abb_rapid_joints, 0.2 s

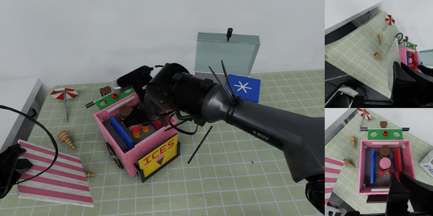R joints 50 115 -101 -12 50 17, 368 71 177, 41 31 -86, 60 -80 0, 19. L joints 15 38 -34 -17 49 -29, 206 305 225, 69 -3 -72, 51 -68 53, 5. Camera 17 9 606, 66 3 -75, 0 -100 -5
T_ROB_R: MoveAbsJ [50.1,115.4,-101.2,-12.2,49.7,17.4], vmax, fine, tool0;
T_ROB_R: g_MoveTo 18.5;
T_ROB_L: MoveAbsJ [15.4,37.9,-34.1,-16.5,48.6,-28.6], vmax, fine, tool0;
T_ROB_L: g_MoveTo 4.9;

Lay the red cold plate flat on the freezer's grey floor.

T_ROB_R: MoveAbsJ [48.3,113.5,-96.2,-11.3,46.0,15.4], vmax, fine, tool0;
T_ROB_R: g_MoveTo 19.5;
T_ROB_L: g_MoveTo 0.0;
